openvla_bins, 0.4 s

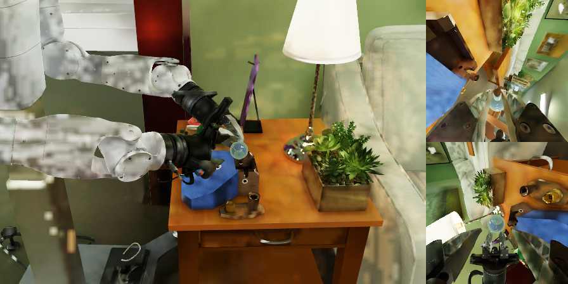R 28 16 1001, 70 1 71, -46 77 45, 69. L 65 0 1064, 65 64 -41, 44 -76 -48, 15. Camera 681, 0 -87 -49

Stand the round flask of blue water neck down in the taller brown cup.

128 129 128 128 128 128 163 128 127 128 124 125 129 0
